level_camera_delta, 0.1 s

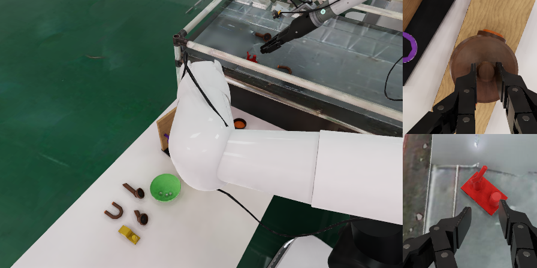R 252 658 938, -60 75 28, 44 2 90, 28. L 32 745 590, 7 91 41, 98 0 -17, 18. Camera 928, 0 79 61, 100 0 0

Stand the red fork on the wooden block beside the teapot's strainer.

R503508506501501498502 L500500500500500500495
